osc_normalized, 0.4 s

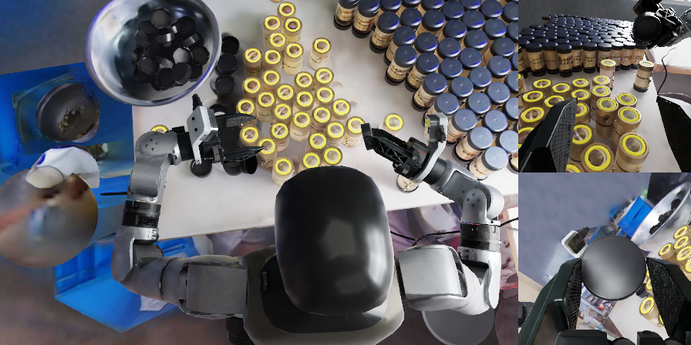R 243 -120 199, 49 85 18, 59 -17 -79, 45. L 266 79 186, 18 -98 -10, -98 -19 9, 56. Camera -40 78 949, 29 -1 -96, -5 -100 -1

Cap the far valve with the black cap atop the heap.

[-0.074, -0.274, -0.110, -0.412, -0.138, -0.035, 0.20, 0.036, 0.162, -0.221, 0.392, 0.208, 0.027, -0.35]
